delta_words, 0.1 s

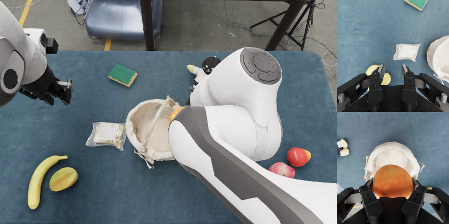R 38 599 242, -30 95 11, -39 -1 -92, 68. L -304 569 291, -1 100 1, 100 1 2, 35. Camera 859, 0 91 41, 100 1 0

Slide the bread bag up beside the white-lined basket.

R right 0 close 40 L left 4 up 17 near 4 tipnear 1 cw 1 open 1
